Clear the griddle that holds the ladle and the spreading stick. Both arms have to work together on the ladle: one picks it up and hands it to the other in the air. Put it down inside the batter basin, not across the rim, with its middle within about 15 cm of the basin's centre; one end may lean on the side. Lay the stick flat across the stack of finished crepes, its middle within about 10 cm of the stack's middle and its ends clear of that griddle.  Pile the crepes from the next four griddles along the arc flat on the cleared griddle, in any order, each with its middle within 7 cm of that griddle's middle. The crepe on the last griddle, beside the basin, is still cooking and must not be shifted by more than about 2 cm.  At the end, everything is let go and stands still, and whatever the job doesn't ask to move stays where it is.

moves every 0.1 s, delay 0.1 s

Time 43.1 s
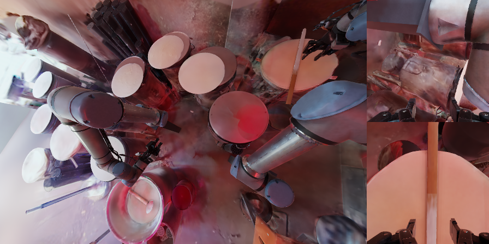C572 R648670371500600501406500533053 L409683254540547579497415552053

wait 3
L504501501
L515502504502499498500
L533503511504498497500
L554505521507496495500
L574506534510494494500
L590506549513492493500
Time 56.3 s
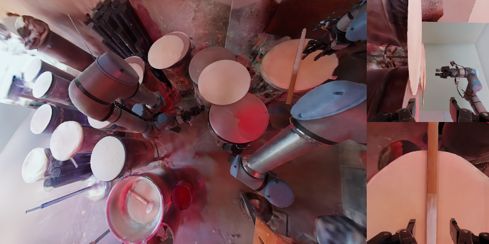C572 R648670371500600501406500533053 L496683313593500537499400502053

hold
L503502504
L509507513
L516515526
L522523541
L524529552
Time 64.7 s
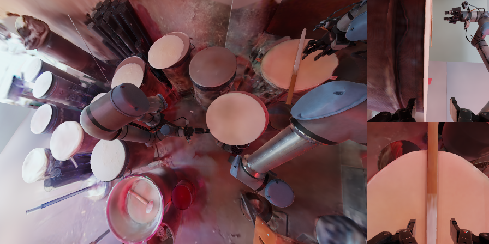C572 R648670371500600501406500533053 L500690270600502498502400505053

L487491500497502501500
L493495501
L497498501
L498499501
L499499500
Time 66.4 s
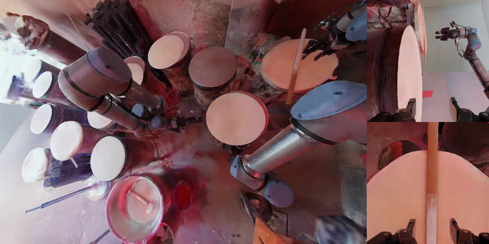C572 R648670371500600501406500533053 L491680292600504508504400494053

L498499506
L499500503
hold
hold
hold
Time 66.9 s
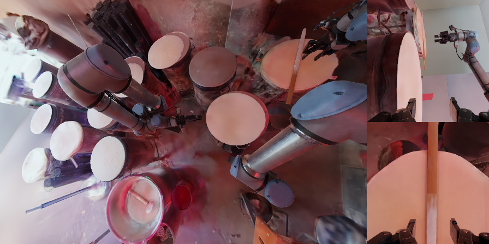C572 R648670371500600501406500533053 L490679294600504509504400493053

hold
hold
L501500502500499500500
L503499513500495500500
L505499529500489500500
L507498550500481499500
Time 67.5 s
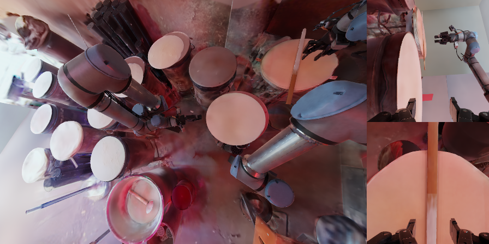C572 R648670371500600501406500533053 L491679295599504511504400493053

L506497572500472499500
L503497593500464498500
L496497613500457498500
L486498629499451497500
L485499603499461498500
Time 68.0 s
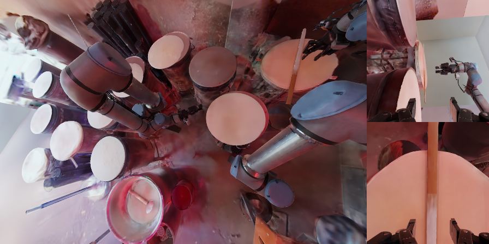C572 R648670371500600501406500533053 L492679321590502544505400495053

L474500612500457498500
L460502619500452497500
L443503633500444497500
L450503607500455498500
L434505610500451497500
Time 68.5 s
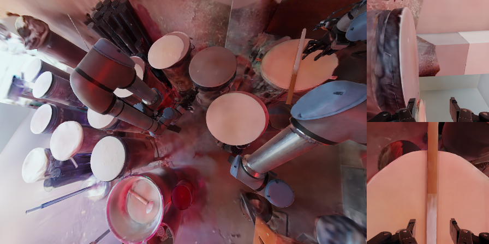C572 R648670371500600501406500533053 L482679357558500582504400497053

L419507609500448498500
L432506585500458498500
L416508588500453498500
L403510585500449498500
L420509566500459498500
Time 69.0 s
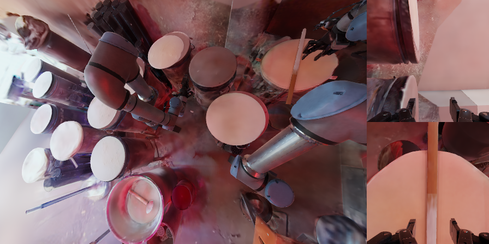C572 R648670371500600501406500533053 L460681386513499599503400499053

L407511564500455498500
L398512558500453498500
L386514554500449498500
L381516547500448498500
L384517536501450498500
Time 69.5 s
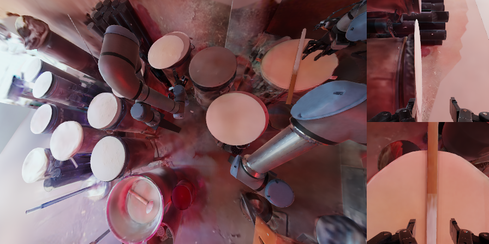C572 R648670371500600501406500533053 L429685406464500593501400500053

L393516526501454498500
L408515517501460499500
L425512510500468499500
L446509505500477499500
L466506502500485499500
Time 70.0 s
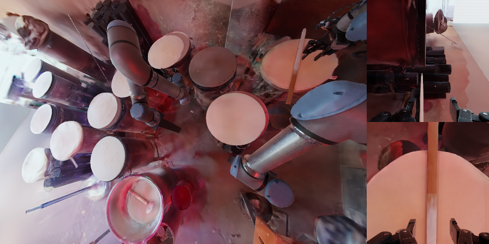C572 R648670371500600501406500533053 L401689412429500570499400499053

L481503501500492499500
L490501500500496500500
L495500500
L498500500
hold
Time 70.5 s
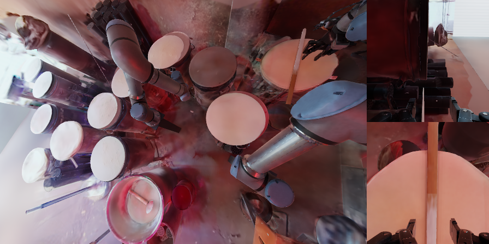C572 R648670371500600501406500533053 L396690412424500565499400499053

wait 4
L503503512
L506509534
L507512546
L506510541
L504507530
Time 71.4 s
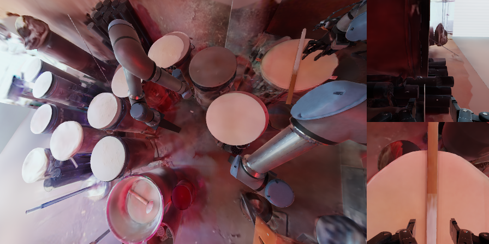C572 R648670371500600501406500533053 L397692420424500565499400499053

L502504517
L501502509
L501501504
hold
hold
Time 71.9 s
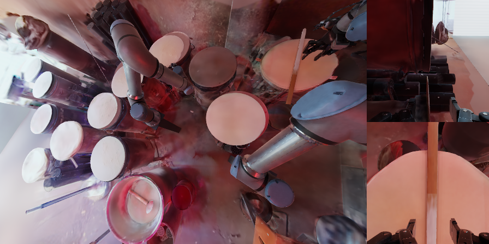C572 R648670371500600501406500533053 L398693424424500565499400499053

hold
hold
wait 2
L500500499500499500460
L500500499500499500460
L500500500500500500460
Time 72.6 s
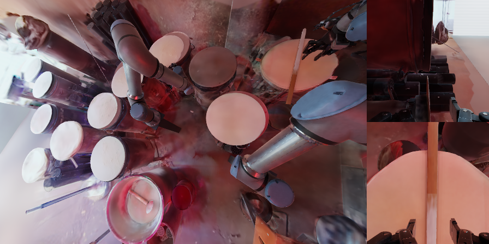C572 R648670371500600501406500533053 L398693424424500565499400499053

hold
L500499501500500500461
L500499501500500500476
L500493501500500500487
L500486500500500500487
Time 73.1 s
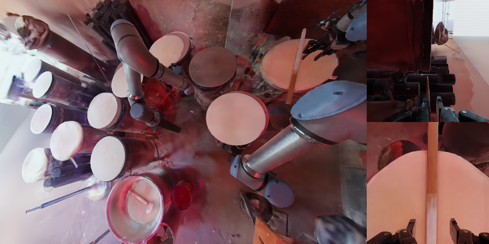C572 R648670371500600501406500533053 L398693424424500565500400500003

L500465500
L500446500
L500430500
L500420500
L499437500
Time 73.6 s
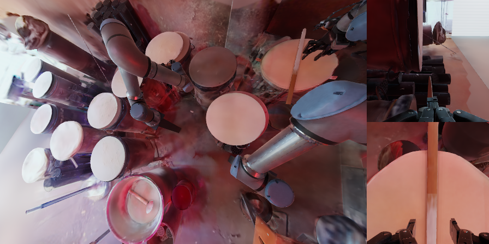C572 R648670371500600501406500533053 L398679424424500565500400500001

L499456500
L499475500
L499487500
L499494500
L500497500
